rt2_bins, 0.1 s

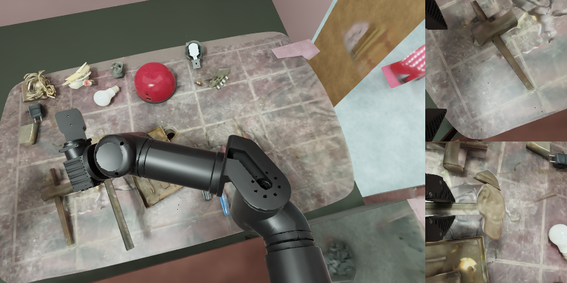R 518 124 110, 28 28 -92, 20 -95 -23, 20. L 434 401 150, 1 -1 -100, -90 44 -1, 107. Camera 275 -156 774, 33 -8 -94, -24 -97 0

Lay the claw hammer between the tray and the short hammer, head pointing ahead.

0 131 135 120 128 129 117 255 128 128 128 128 128 128 1
